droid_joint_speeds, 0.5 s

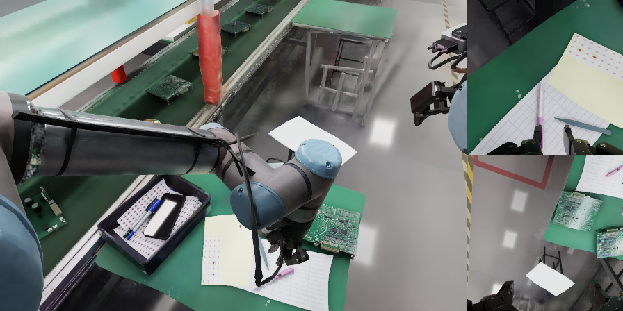R joints -73 -54 -112 -78 82 16, 374 -377 421, 47 -1 -88, 0 100 -1, 88. L joints -135 -104 -109 -64 93 11, 265 -123 93, -5 12 -99, 83 56 2, 27. Camera -100 -66 756, 71 9 -70, 12 -99 0

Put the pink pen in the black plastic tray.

[0.00, 0.00, 0.00, 0.00, 0.00, 0.00, 0.00, -0.02, -0.03, 0.04, -0.01, -0.01, 0.00, 0.68]
